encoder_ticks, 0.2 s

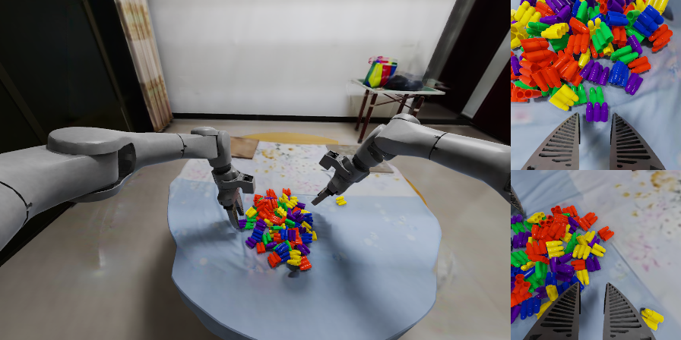R joints 18 -52 -75 -82 42 -53 37, 645 -222 93, 29 31 -91, 77 -64 3, 44. L joints -30 23 103 -59 -18 20 -65, 588 92 39, -3 -16 -99, -98 20 0, 55. Base. Camera 47 25 664, 81 0 -58, 0 -100 0
2254,1456,1191,1113,2528,1441,2471,44,1711,2311,3215,1374,1840,2278,1305,55,0,0,2048

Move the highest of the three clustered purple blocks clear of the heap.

2254,1456,1191,1113,2528,1441,2471,44,1723,2301,3215,1392,1840,2270,1312,57,0,0,2048
